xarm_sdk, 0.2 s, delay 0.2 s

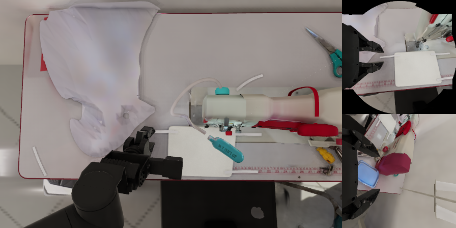R 262 -441 204, 74 32 -59, 38 -92 -2, 108. L 288 279 56, 30 -16 -94, -95 7 -31, 36. Camera 301 194 850, 7 3 -100, 1 -100 -3
right.set_servo_cartesian([262.1, -441.2, 204.3, -177.9, -53.5, 20.6])
right.set_gripper_position(850)
left.set_servo_cartesian([288.4, 278.9, 55.6, -161.7, -7.5, -96.9])
left.set_gripper_position(280)

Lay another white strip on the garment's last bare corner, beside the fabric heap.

left.set_servo_cartesian([281.5, 304.8, 60.0, -162.4, -6.4, -100.2])
left.set_gripper_position(283)
